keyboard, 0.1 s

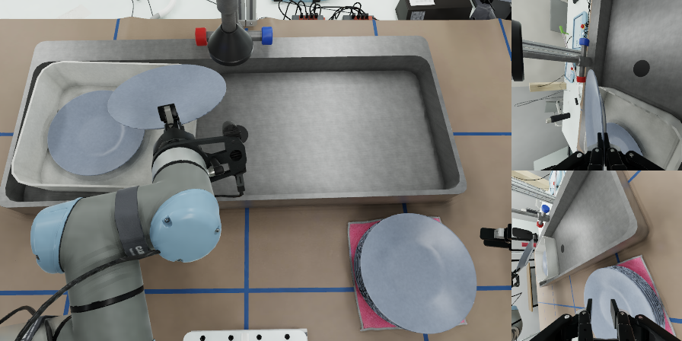R 454 624 103, -70 67 23, 63 74 -24, 32. L -143 547 299, -24 61 76, 14 79 -60, 4. Camera 801, 1 94 35, 100 -2 0

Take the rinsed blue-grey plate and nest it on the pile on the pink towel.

R> a22 r7 w18 e3 j2 L> d15 r9 w3 k3 e4 x4
